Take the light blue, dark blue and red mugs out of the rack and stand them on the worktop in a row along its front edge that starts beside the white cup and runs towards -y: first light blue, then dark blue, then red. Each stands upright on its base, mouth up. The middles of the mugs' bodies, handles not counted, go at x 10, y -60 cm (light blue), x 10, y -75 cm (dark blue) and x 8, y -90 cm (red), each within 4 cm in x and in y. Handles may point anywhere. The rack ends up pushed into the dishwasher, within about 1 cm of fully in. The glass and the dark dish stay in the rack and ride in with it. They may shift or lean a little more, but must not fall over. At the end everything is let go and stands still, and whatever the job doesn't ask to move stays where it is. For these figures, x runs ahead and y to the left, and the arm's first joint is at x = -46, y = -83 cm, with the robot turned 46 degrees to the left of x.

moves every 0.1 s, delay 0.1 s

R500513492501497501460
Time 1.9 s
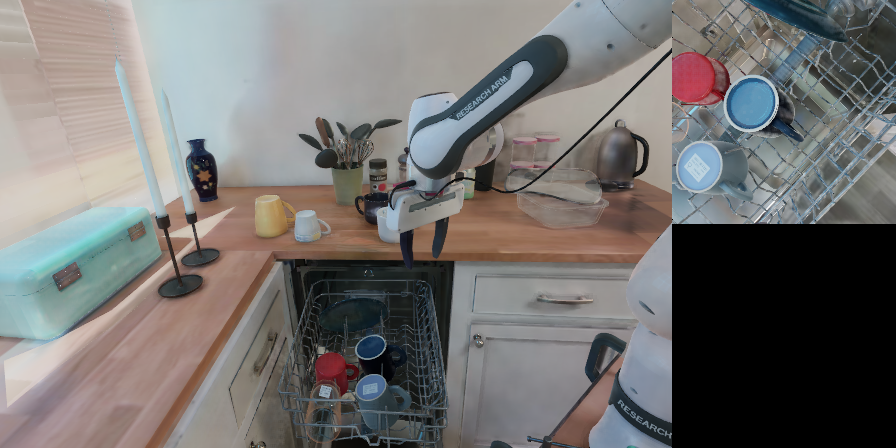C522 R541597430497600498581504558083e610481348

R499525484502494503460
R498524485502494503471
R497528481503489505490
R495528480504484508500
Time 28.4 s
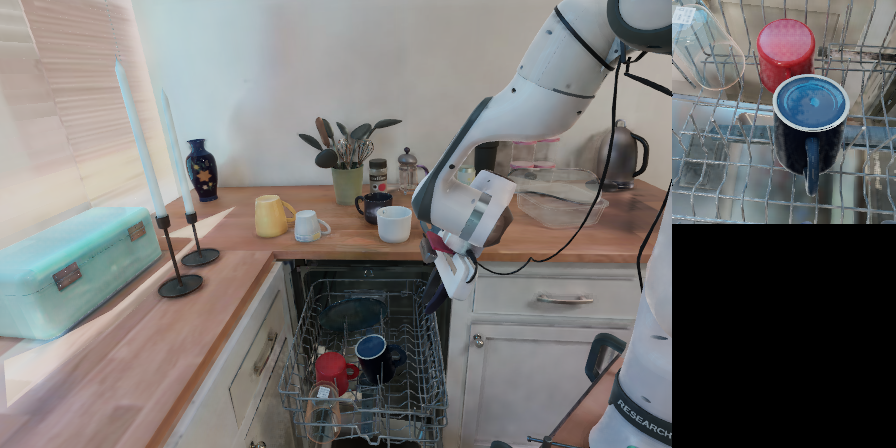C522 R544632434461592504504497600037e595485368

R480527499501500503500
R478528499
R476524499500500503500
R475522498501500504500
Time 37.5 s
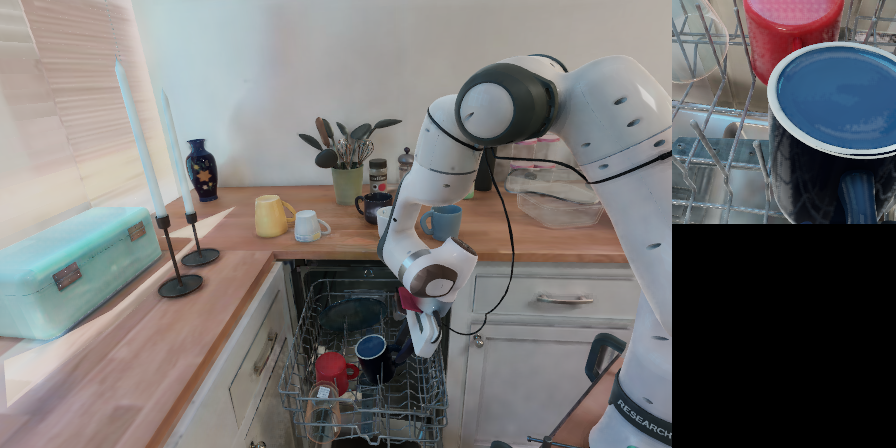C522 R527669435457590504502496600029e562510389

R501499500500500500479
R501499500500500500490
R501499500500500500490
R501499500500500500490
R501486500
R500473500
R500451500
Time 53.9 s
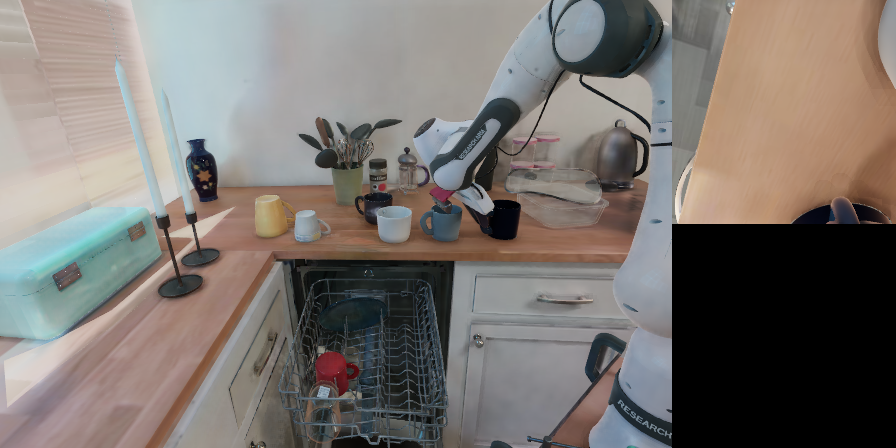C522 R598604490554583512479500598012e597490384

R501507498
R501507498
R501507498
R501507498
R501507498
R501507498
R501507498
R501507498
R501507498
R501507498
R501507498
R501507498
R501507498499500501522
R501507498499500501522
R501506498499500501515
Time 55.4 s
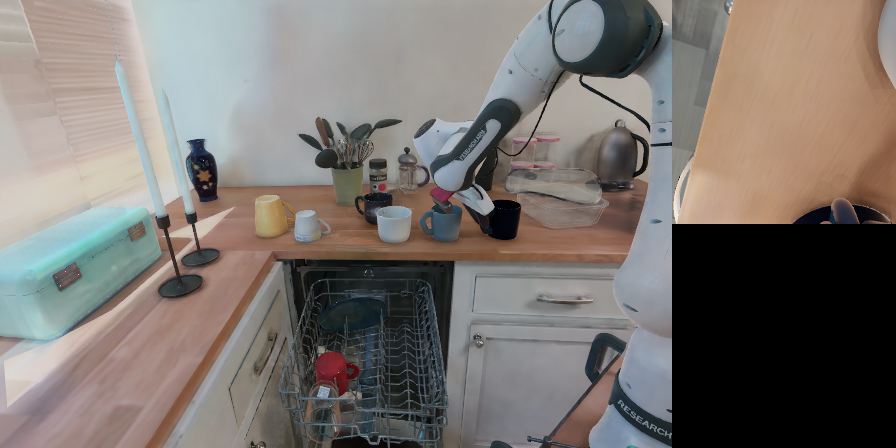C522 R598605490554583512479500598025e597490385

R499502499
R498497499
R498495499
R498495499
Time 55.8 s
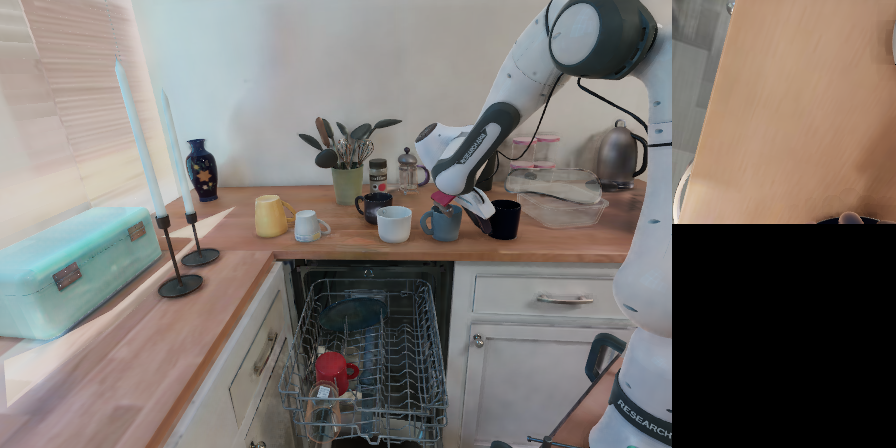C522 R598607489554583511479500598033e597491385

R492479498
R486463497
R478442490500501502500
R471427482499501503500
R465433471497501507500
R461446462496501510500
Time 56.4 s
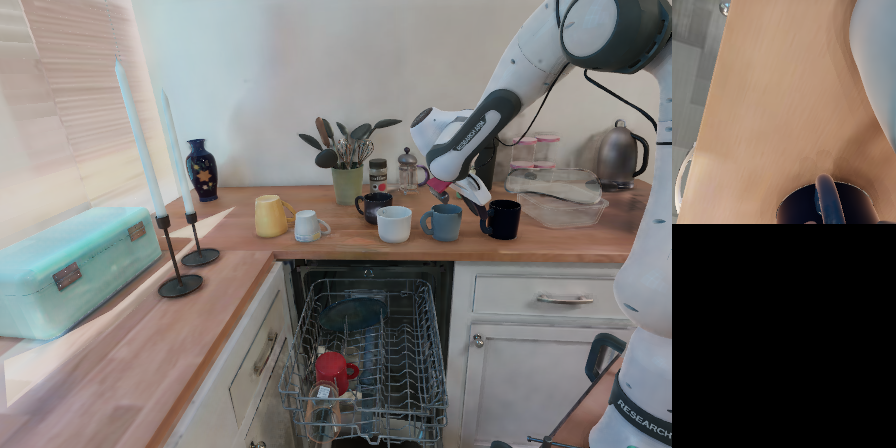C522 R594595490554583514480497598033e598488381

R462460458495501511500
R472476464495500509500
R472487460494500510500
R469494457494500512500
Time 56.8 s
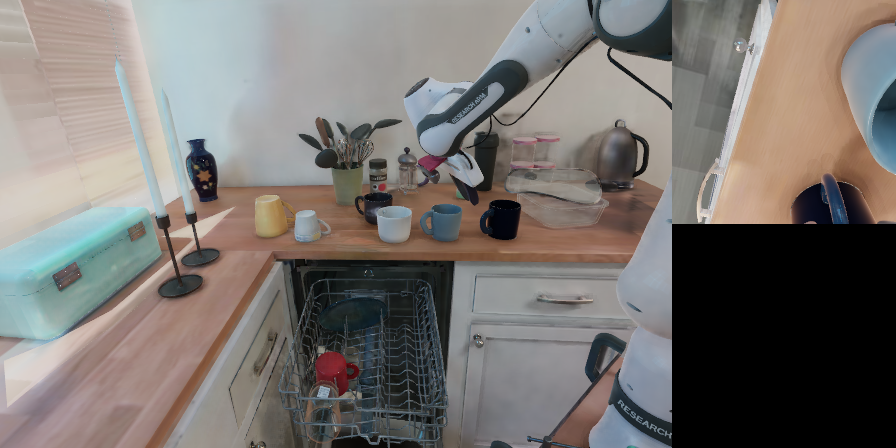C522 R585583483547587514481495598033e600485372

R463495452494501514500
R468494459495500512500
R467495459496500513500
R465499457497501514500
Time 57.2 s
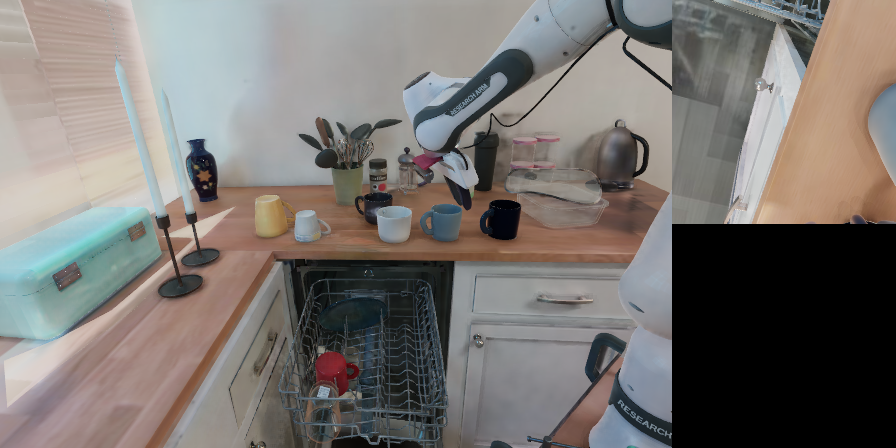C522 R577583475540591511483496598033e602483367

R461502454497501516500
R467501461497501513500
R466503460497501514500
R464506460497502515500
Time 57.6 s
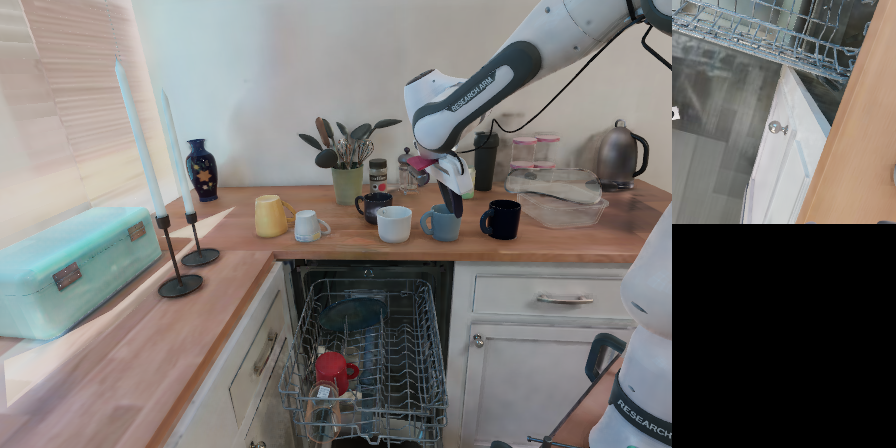C522 R569585466530595509483496599033e604482362

R460509458498502516500
R468506463498502513500
R467508463498502513500
R465510462498502514500
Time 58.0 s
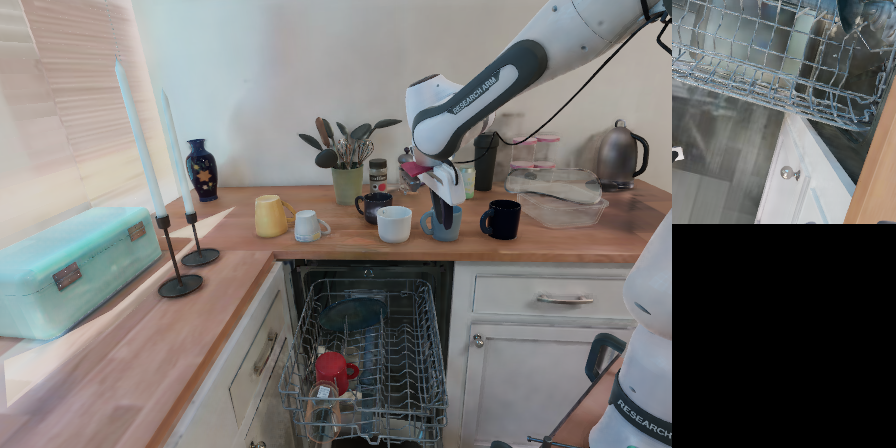C522 R560589459519598508485494599033e606482358

R462513461497502516500
R469509466497502513500
R469511467498502513500
R467513467498503514500
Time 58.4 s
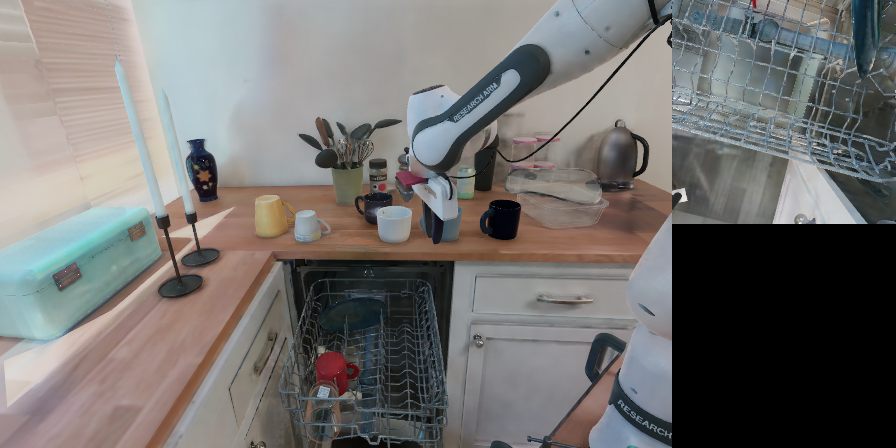C522 R551595452508599507487494599033e606481357

R463516464498503516500
R470512469497502513500
R471514470497502513500
R469516472497502514500
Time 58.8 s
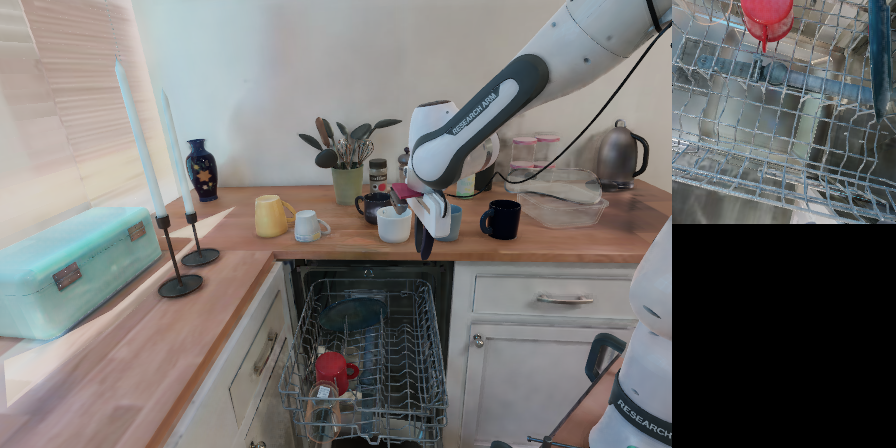C522 R543602445497600507490493599033e606481356

R465521472498502515500
R472518477498500512500
R472523479497499511500
R470527482497500512500
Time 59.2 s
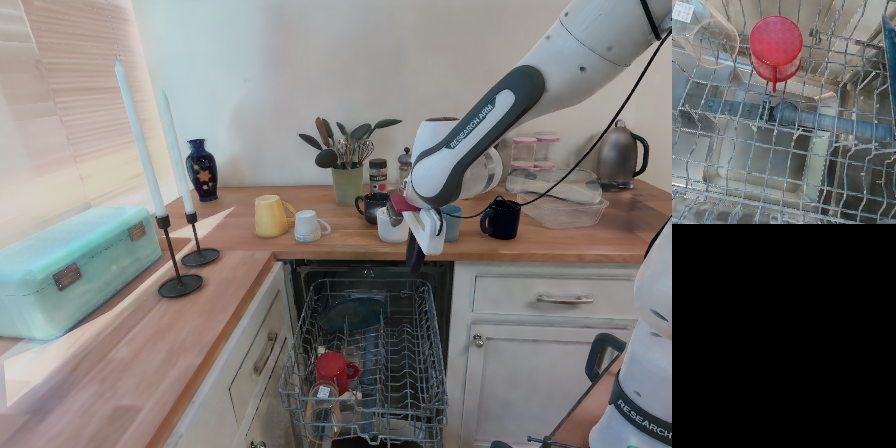C522 R536608439485599507493492599033e605482357

R467532483497500514500
R474527486498500511500
R475530488498499510500
R474531490498500510500
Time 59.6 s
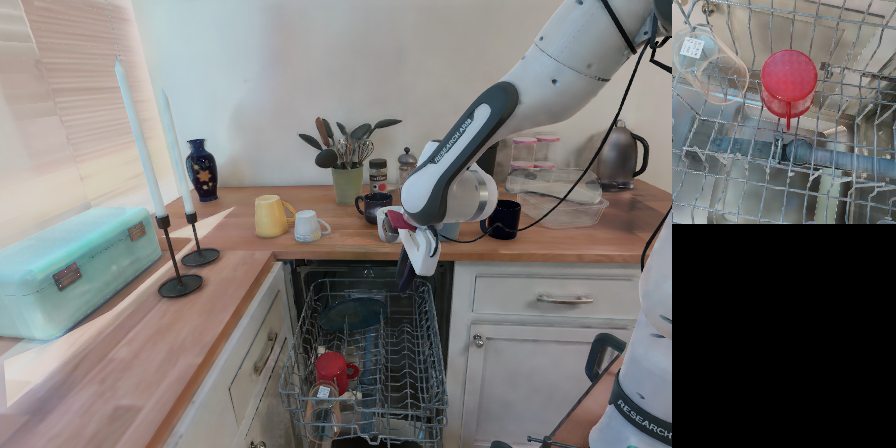C522 R529617434474596506495493600033e600483361

R471535490499500511500
R475528493499499508500
R472531495499499507500
R468532497499500507500
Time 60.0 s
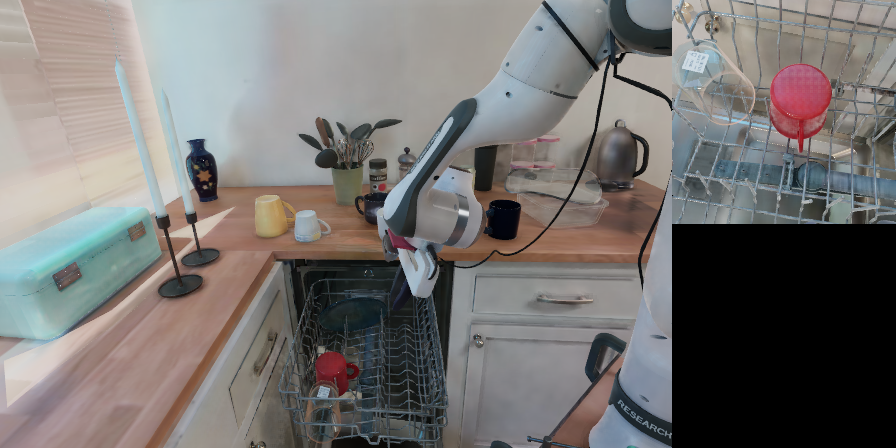C522 R525627431466594505497494600033e591485367

R464537497500500508500
R469530498500499506500
R469534500500499504500
R469536502499500504500
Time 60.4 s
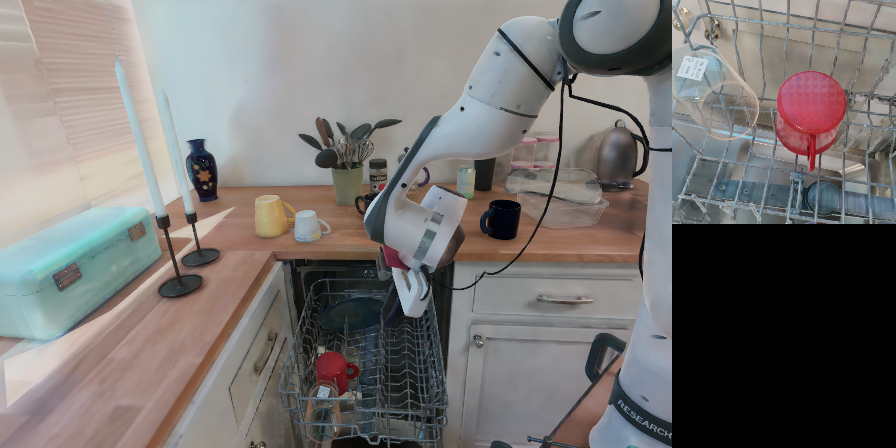C522 R519637429462592505497494600033e581490374

R467539502500500504500
R471531502500500504500
R471532502500500503500
R471530502500500503500
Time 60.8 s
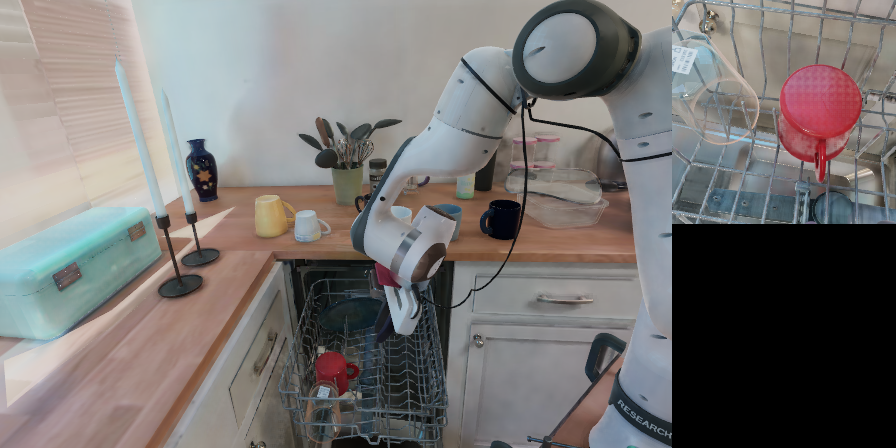C522 R514648429461592504497494600033e572498381

R471527502500500504500
R473524502500500504500
R477516501501500503500
R478512500501500503500
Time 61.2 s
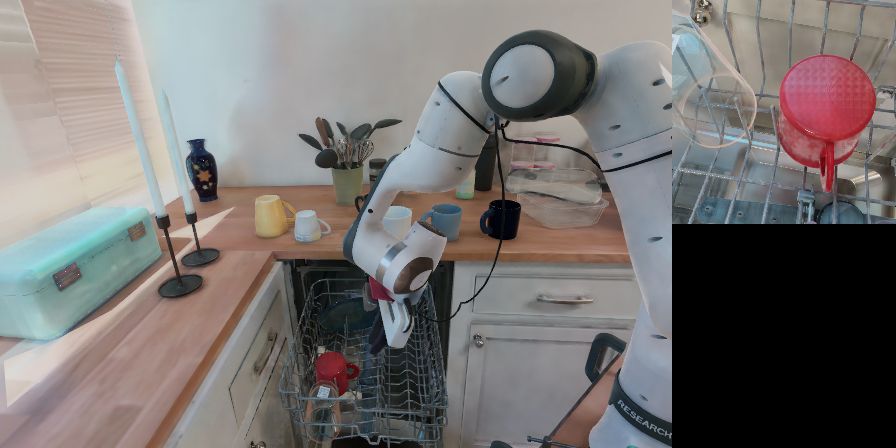C522 R511657430461592504497495600033e566504386

R479509499501500503500
R479507498501500503500
R479506498501500503500
R480506498501500503500
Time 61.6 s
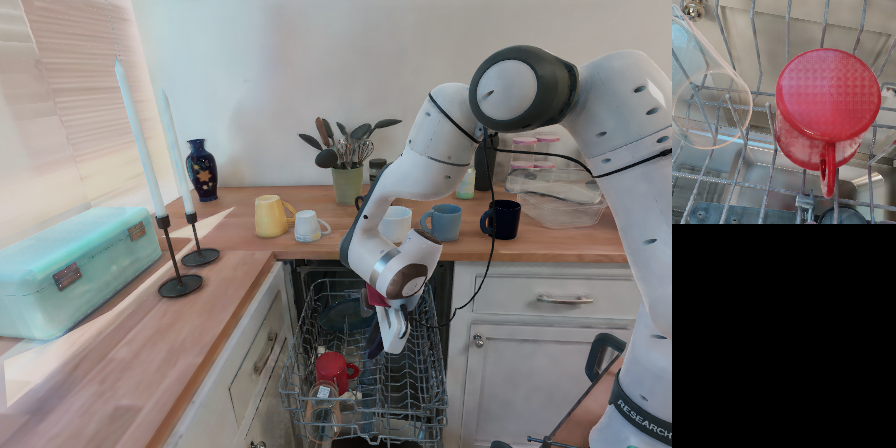C522 R509661430461592504497495600033e563508388

R480506498501500503500
R481507498501500503500
R482506498501500503500
R484503498
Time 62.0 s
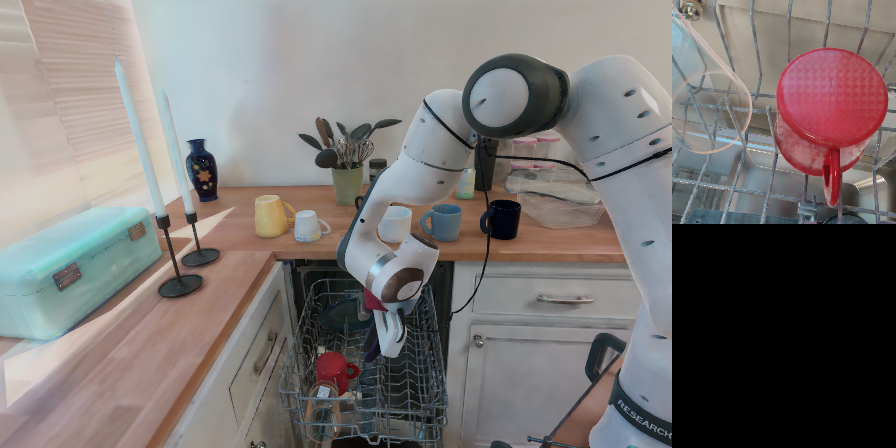C522 R507663430461592504497495600033e562510389

R485500499
R485498499501500503500
R486497499501500503500
R486496499501500503500
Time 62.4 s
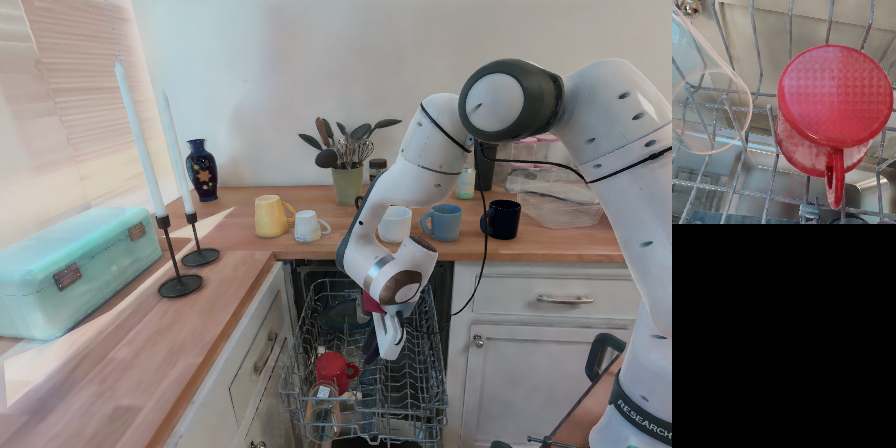C522 R507665430461592504497495600033e561511389

R486497498501500503500
R487497498
R487497498
R487497498
R486497498
R486497498
R488497498
R490498499
R492498499
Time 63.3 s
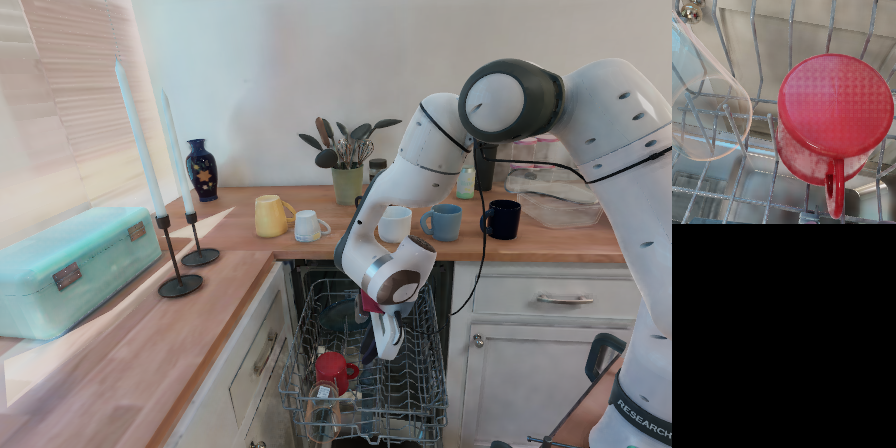C522 R505664430460592504497494600033e561511389

R492498499
R492498499
R491498499
R491498499
R492499499
R494499499
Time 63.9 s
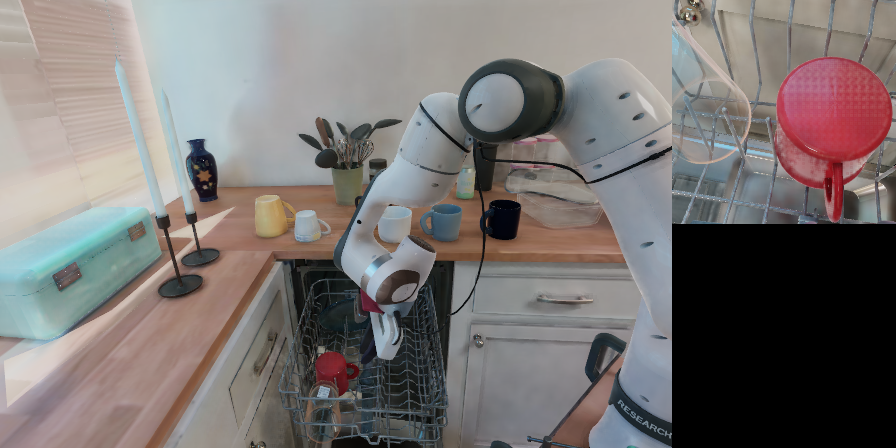C522 R505664430460592504497494600033e560511389

R494500499
R494500499
R494500499
R494499498
R494499498
R495499499
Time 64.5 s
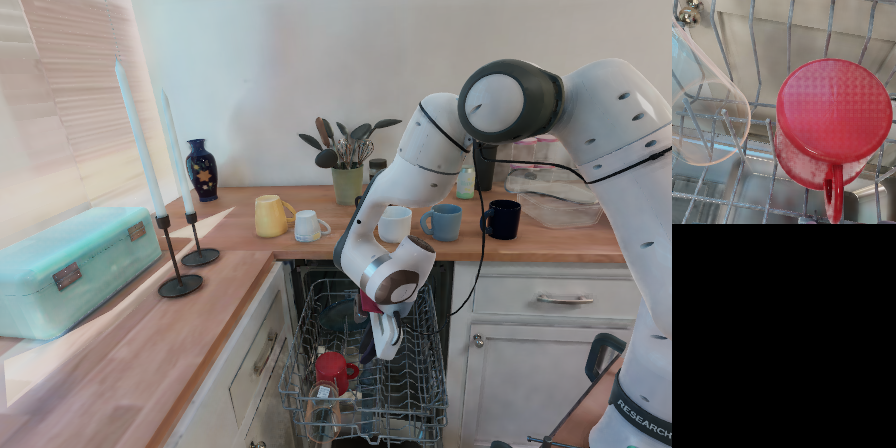C522 R505664430460591504497494600033e560511389

R496499499
R496500499
R496500499
R496500499
R496499499
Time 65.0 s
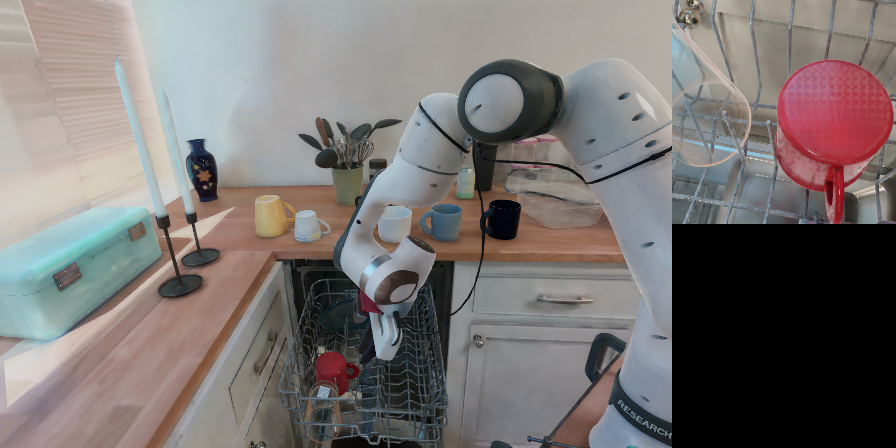C522 R504664430460591505497494600033e560511389

R496499499
R496499499
R497499499
R497500499
R497500499
R497500499
R492510501
R488518503
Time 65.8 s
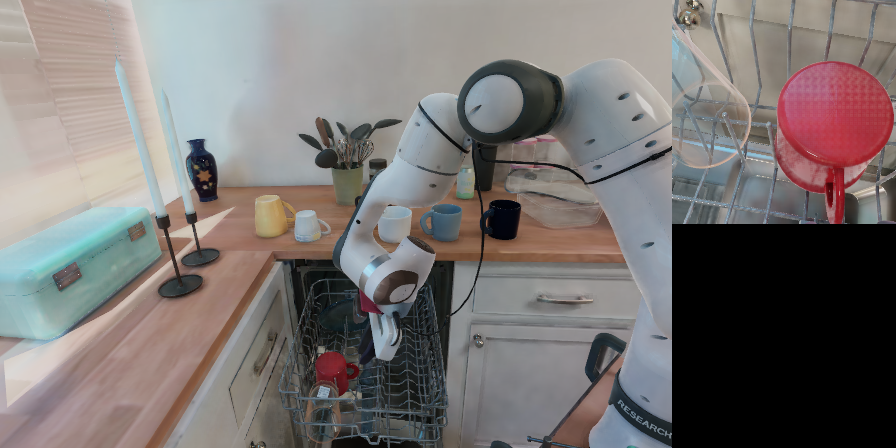C522 R504664430459591505498494600033e560512389

R487523504
R487525503500500500500
R489523502
R490519502
